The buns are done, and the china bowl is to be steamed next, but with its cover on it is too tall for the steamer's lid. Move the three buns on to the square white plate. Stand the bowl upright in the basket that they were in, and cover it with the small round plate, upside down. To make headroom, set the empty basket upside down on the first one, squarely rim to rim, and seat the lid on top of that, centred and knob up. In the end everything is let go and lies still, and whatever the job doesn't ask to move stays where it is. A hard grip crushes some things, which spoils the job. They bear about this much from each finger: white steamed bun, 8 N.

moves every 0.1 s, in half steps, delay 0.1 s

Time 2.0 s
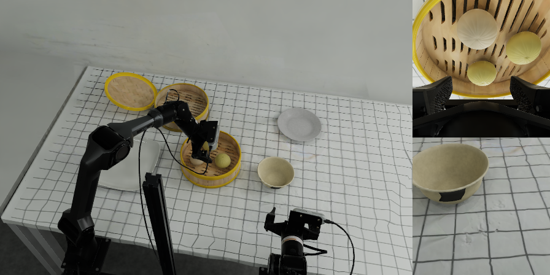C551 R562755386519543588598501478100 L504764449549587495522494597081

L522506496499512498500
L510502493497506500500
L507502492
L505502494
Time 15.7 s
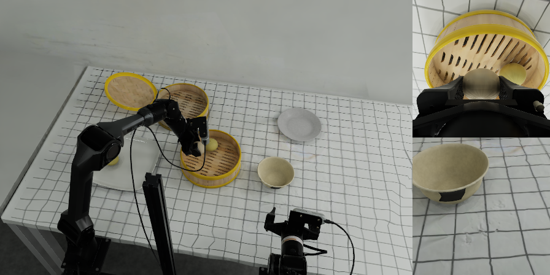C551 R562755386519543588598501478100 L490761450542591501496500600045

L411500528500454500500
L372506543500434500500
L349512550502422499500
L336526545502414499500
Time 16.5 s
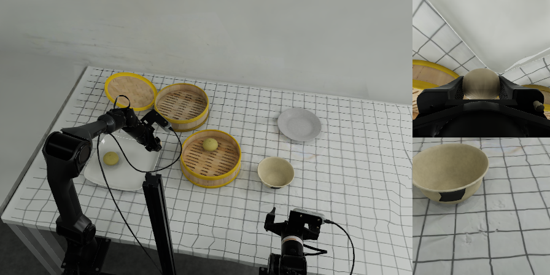C551 R562755386519543588598501478100 L446767458528591529426502567045

L399570512503448500500
L436564509504468499500
L464560505503482500500
L482548503500490500500
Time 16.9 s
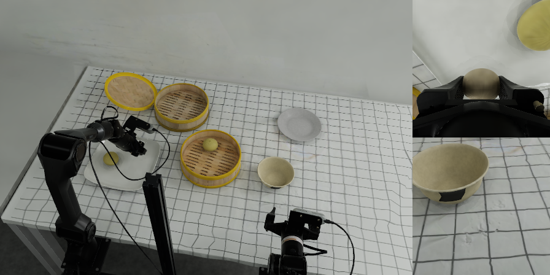C551 R562755386519543588598501478100 L433776459521591536413500549045

L491536502
L493524500
L492520499
L493518498
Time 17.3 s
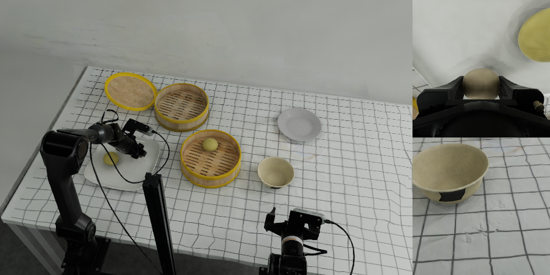C551 R562755386519543588598501478100 L433778460520591537412500548045

L493518498
L493518498
L493518498
L493514498
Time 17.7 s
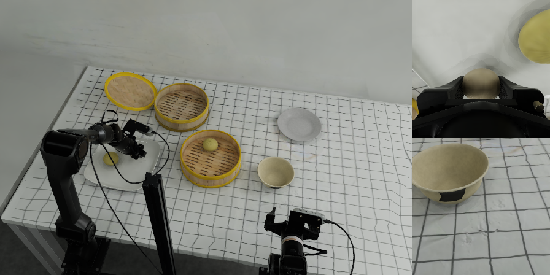C551 R562755386519543588598501478100 L433779459520591537412500547045

L494508499
L497502500
hold
hold
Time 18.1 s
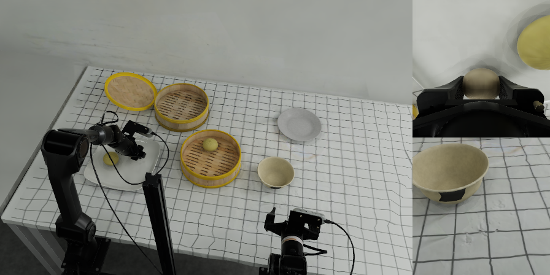C551 R562755386519543588598501478100 L432780459520591537412500547045

hold
L500500500500500500535
L500500500500500500535
L500500500500500500523
L500500500500500500505
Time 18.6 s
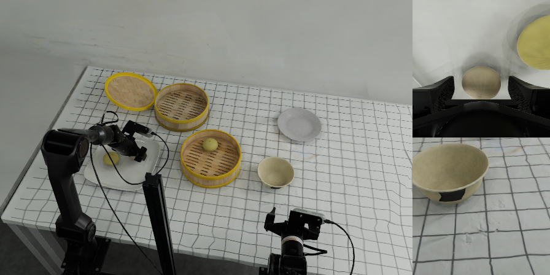C551 R562755386519543588598501478100 L432780459520591537412500547077

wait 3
L500492500
L500484500
L512462506502502499500
L524440512
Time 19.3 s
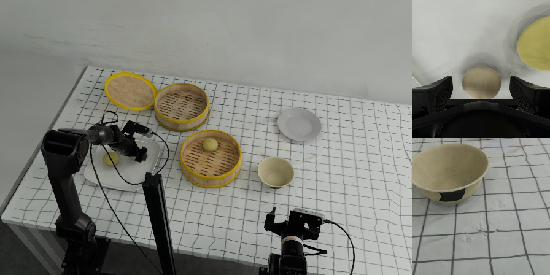C551 R562755386519543588598501478100 L432780459520591536411501546080

L557418525503506498500
L584410531504508495500
L621420531499508496500
L643432526495506496500
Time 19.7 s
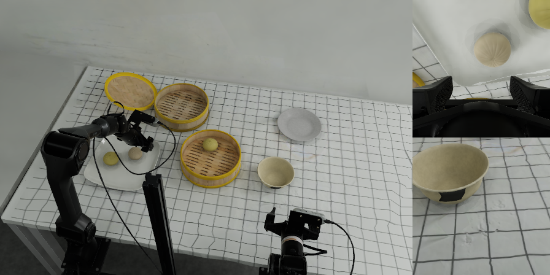C551 R562755386519543588598501478100 L441768464523590538413502549080

L660458511488504501500
L663478499484502505500
L663494483484496509500
L662504475486492511500
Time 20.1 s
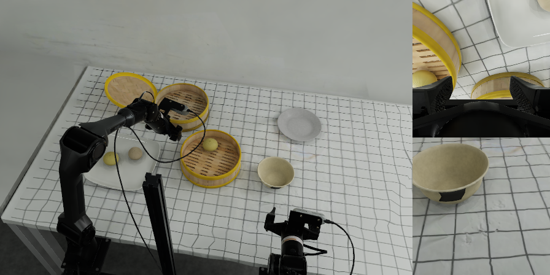C551 R562755386519543588598501478100 L468761468524591533414505551080

L647510471491490512500
L631514470496488511500
L594510478499490508500
L565506486500492507500
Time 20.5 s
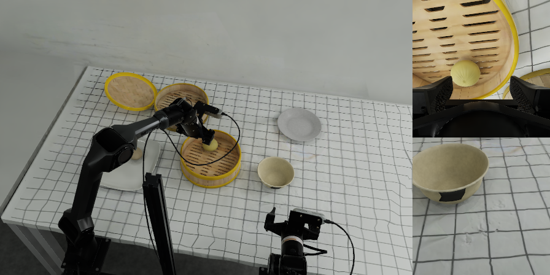C551 R562755386519543588598501478100 L493764463519594529412503547080

L530500493502496506500
L510496497501496504500
L500496500
L500494500
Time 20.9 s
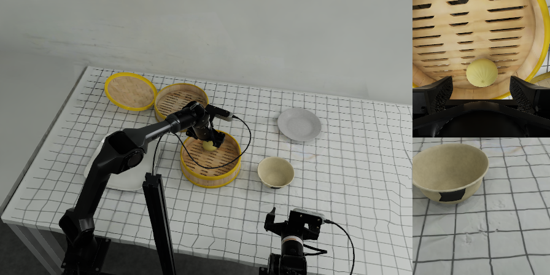C551 R562755386519543588598501478100 L499765462516594529411501545080

L499494498
L499494498
L500494500
L502496499
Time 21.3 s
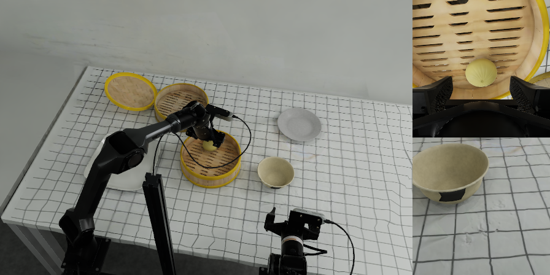C551 R562755386519543588598501478100 L499764462515594529410501544080

hold
hold
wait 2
R498500501496498498495 L500506503500500500495
R498498501495496496495 L501510504500500500495
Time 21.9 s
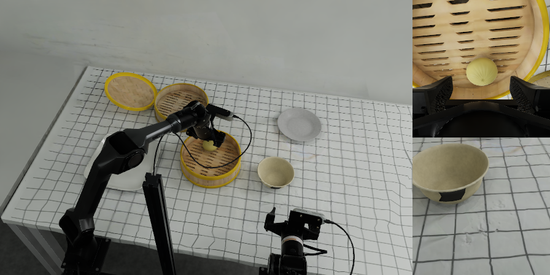C551 R562755386519543588598501479098 L499764462515594530410500545078

R495496504484490489493 L504524509500500500493
R493492508476486485493 L505536514502500499493
R494490512467478477493 L510546520502500499493
R492490516462474474493 L511552524503500498493
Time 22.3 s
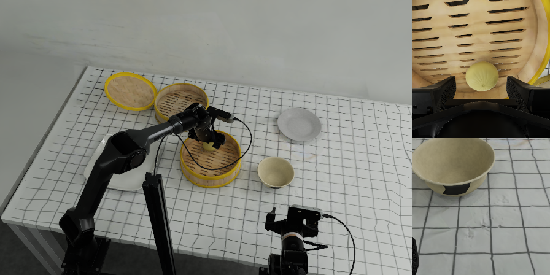C551 R561755387516550585599496484090 L500768463514595529411500545069

R491490522460470470493 L507548522502500499493
R492492526459468469493 L507536520503500498493
R493496533460466468493 L503518518503500498493
R494500538460466468493 L504508515502500496493
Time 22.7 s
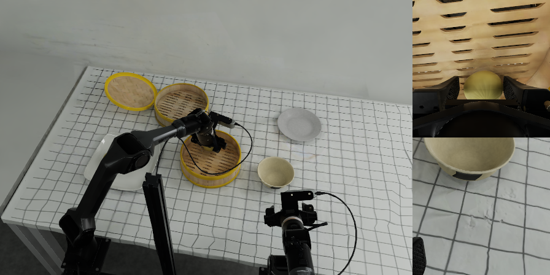C551 R559753391512567573597477505079 L501776464513595529411499545058

R488504544461464469493 L504502512502500496493
R485508547460464470493 L504500509502500496493
R486512551461462469493 L504498509502500496493
R486516554463462468493 L504496509502500496493
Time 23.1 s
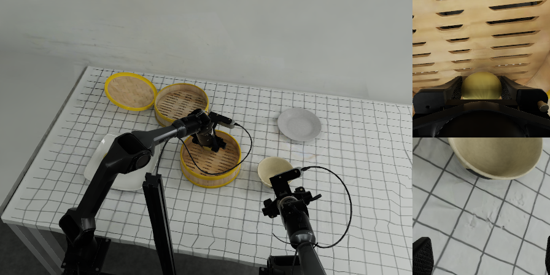C551 R556753399510580559590467529069 L500777465513595529411499545049

R484524558463462468493 L502484506502500496493
R482528559463460468493 L500474503503502498493
R481536560464460470493 L478450494505504496493
R478540560466458468493 L456428486506506495495
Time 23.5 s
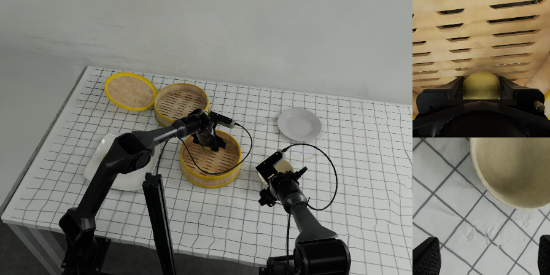C551 R552758409512589543575463555059 L500776465513595529411499545046

R478542554468460471493 L419412473507506492495
R480542550472464473494 L393410469510506490506
R485534537479472479500 L367430461508500491500
R491526524483480485500 L353450459508496491500
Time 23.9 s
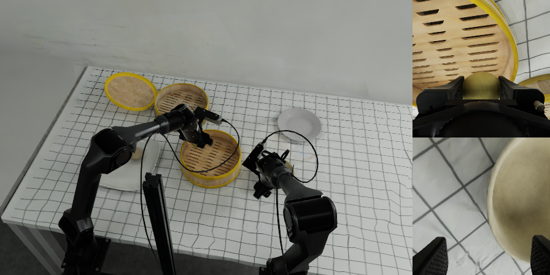C551 R548765418516593532558465574052 L484763459516593532412499548046

R498514511490488490500 L346476457504490492500
R502508503494494492500 L343494456504486492500
R503504500496496495500 L344514453502482496500
R504502499496496495500 L347528451500480497500
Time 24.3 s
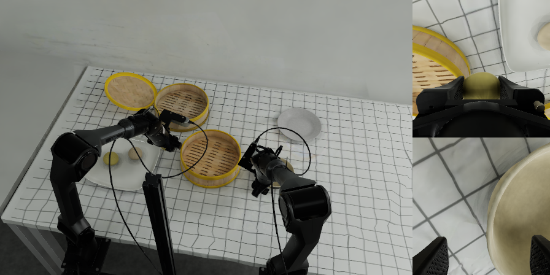C551 R547767420518594530554466577052 L460761452516593533409500542046

R504502499 L356542449500478500500
R504502499 L362552447498476501500
R504502499 L389560457498480501500
L412564464497482500500
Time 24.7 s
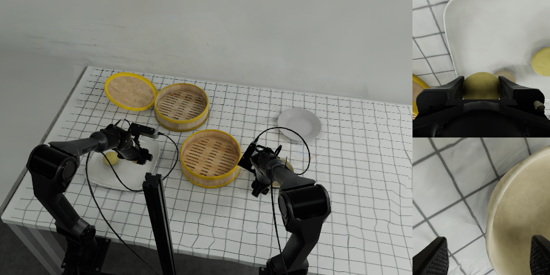C551 R547767420518594529552466578052 L433771442508594532404499529046

L450556480502490499500
L476548491503494498500
L492532499
L496524501
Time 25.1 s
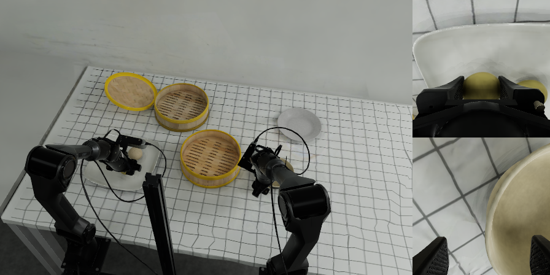C551 R548767420519594529552466578052 L427778439508594532403499525046

L496512501
L497508500
L496506498
L496506498
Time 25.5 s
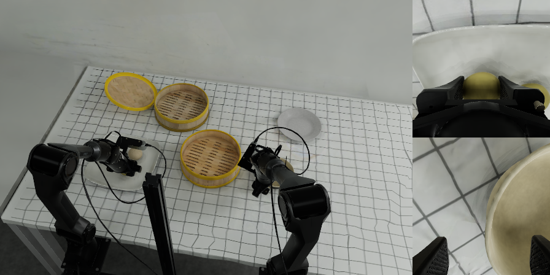C551 R548767420519594529552466578052 L427780439508594533403499525046

L498506497
L496506495
L498504497
hold
hold
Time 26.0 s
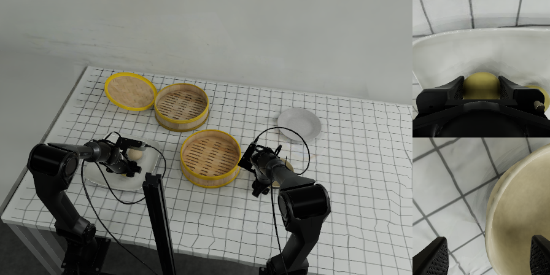C551 R548767420519594529552466578052 L427780439508594533403500525046

hold
R501506502500502500477 L500500500500500500524
R502514503500502500477 L500500500500500500524
R506530508500500500488 L499490498500500500515
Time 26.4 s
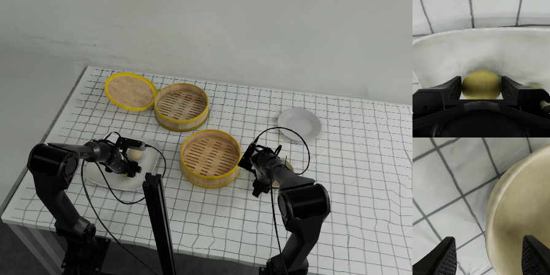C551 R548768420519594528551466579030 L427780439508594533403500524068

R510544513 L499478498
R509554516 L499456498
R514558515 L500434500
R511546512 L501432502
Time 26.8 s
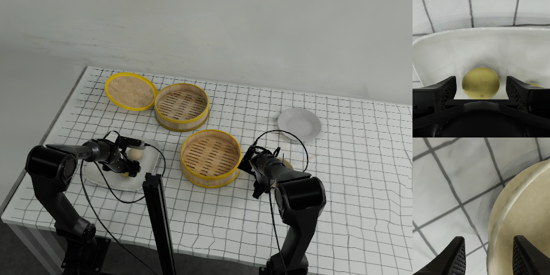C551 R549775422520594528550466580030 L426776439507594533403499524069

R508534507 L502440499
R504518502 L500462497
R504510499 L500478497
R503506498 L502486499
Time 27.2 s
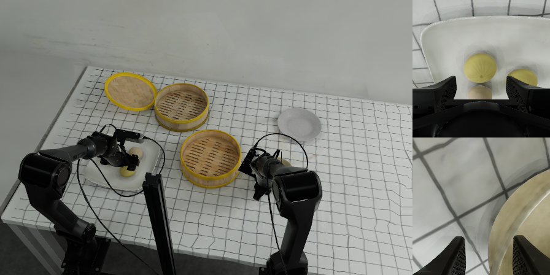C551 R550778424520594528550466580030 L426770439507594532403499524069

R503506498 L503488500
R502506496 L503488500
R502506496 L503488500
R503504498 L503490500
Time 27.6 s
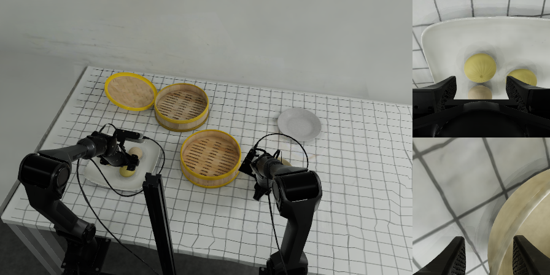C551 R550779423519594528551466579030 L426769439507594532403499524069

R503502498 L503494500
hold
hold
hold
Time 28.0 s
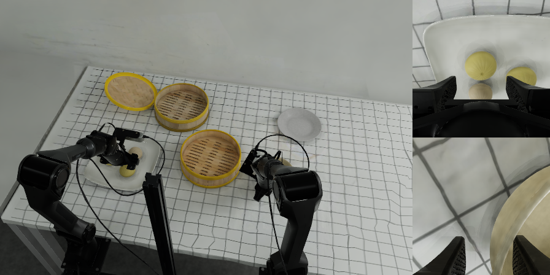C551 R550779423519594528551466579030 L426769439508594533403500524069

hold
R500500500501502502471 L503496510500498500471
R500500500501502502471 L507492522501494502471
R498498501501500502485 L516484553507486502482
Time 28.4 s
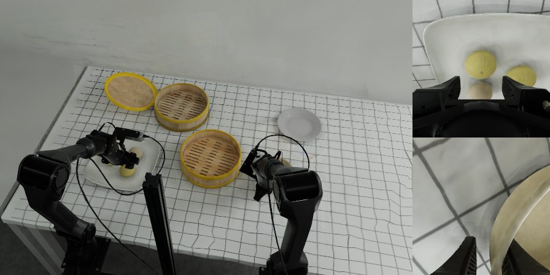C551 R550779423519594528552466578006 L427767441508594534403500523043

R498498501500500500495 L522482579509480506500
R498484501500500500495 L532478614516472508500
R498472501500500500495 L539474636520464510500
R490440510506496501495 L547478650526458508500
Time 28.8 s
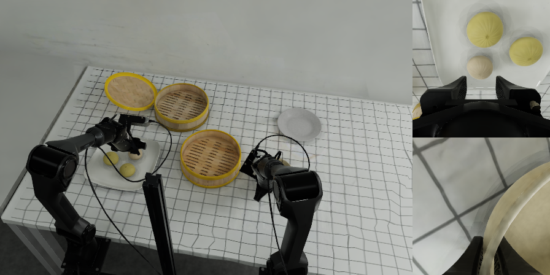C551 R550779423519594528552466579006 L431763455502591541401497512040

R483406523511492502495 L548484655530454507500
R461372548520480503495 L552500654536454505500
R439354562525468503495 L554512653540452502500
R407354566524452502495 L550526638540456502500
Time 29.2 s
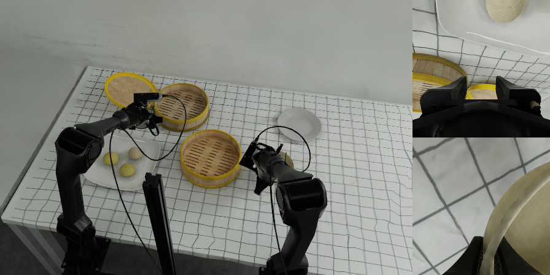C551 R547765427516593534547463580006 L442760484485581557402494483040

R389360565521442501495 L545534622538462501500
R362390557512432499495 L532534589528472501500
R348418551503424498495 L522530561521480501500
R344470539494422495495 L509520531512488503500
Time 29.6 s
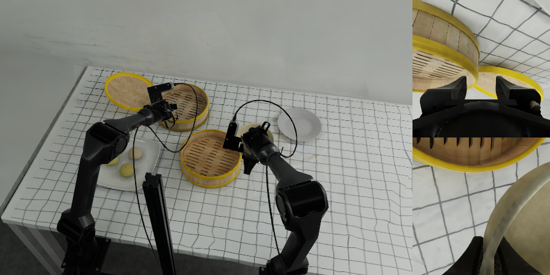C551 R531749436505590543522457588006 L448765500476571567406500467040

R347510531487424493495 L503512513507494502500
R377536521487440493495 L501508504
R405546514491454494495 L501508502
R443534511496474498495 L501508502
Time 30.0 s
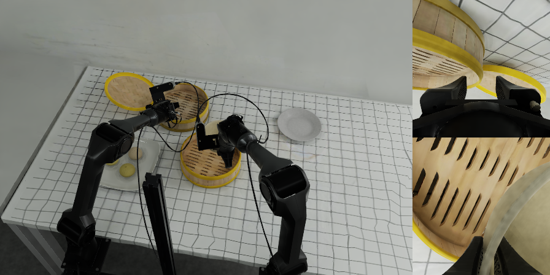C551 R509753440494594534485465593006 L449766503474568568407501463040

R466520511501486502495 L500510500
R475496514506494505495 L500508500
R478482514510496507495 L500504500
R481480512509496506495
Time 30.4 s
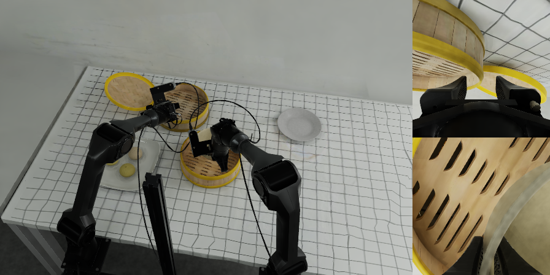C551 R506760440494595530478470593006 L449767503473567569407500463040

R483480511509496506495
R483480508506496505495
R483480508506496505495
R486482508506498505495
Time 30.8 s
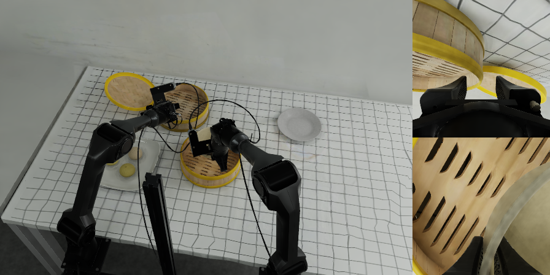C551 R505760440493595531477469592006 L449767503473567569407500463040

R489482508506498505495
R492484506505500504495
R495488504
R497492502
